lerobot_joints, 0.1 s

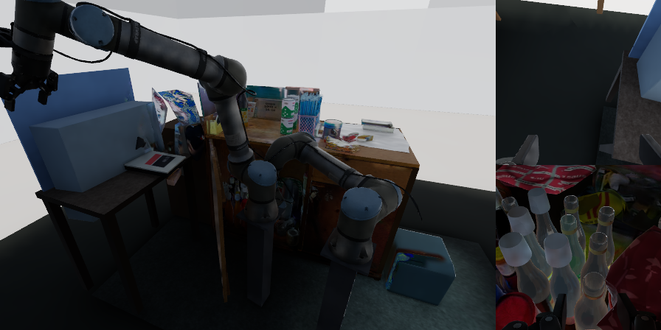R joints -19 -169 -85 30 71 19, 468 465 291, 56 53 -64, 68 -73 -1, 50. L joints 68 -105 -55 -86 72 40, -538 649 1045, -23 46 -86, 92 40 -3, 88. Camera -753 -248 1201, 74 50 -45, 56 -83 0
{"right_j1.pos": -19.5, "right_j2.pos": -169.3, "right_j3.pos": -85.2, "right_j4.pos": 30.1, "right_j5.pos": 70.8, "right_j6.pos": 18.8, "right_grip.pos": 57, "left_j1.pos": 68.0, "left_j2.pos": -105.0, "left_j3.pos": -55.0, "left_j4.pos": -86.2, "left_j5.pos": 71.7, "left_j6.pos": 40.1, "left_grip.pos": 100}

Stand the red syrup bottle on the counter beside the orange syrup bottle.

{"right_j1.pos": -20.7, "right_j2.pos": -173.1, "right_j3.pos": -78.6, "right_j4.pos": 27.2, "right_j5.pos": 71.5, "right_j6.pos": 17.9, "right_grip.pos": 57, "left_j1.pos": 68.0, "left_j2.pos": -105.0, "left_j3.pos": -55.0, "left_j4.pos": -86.2, "left_j5.pos": 71.7, "left_j6.pos": 40.1, "left_grip.pos": 100}
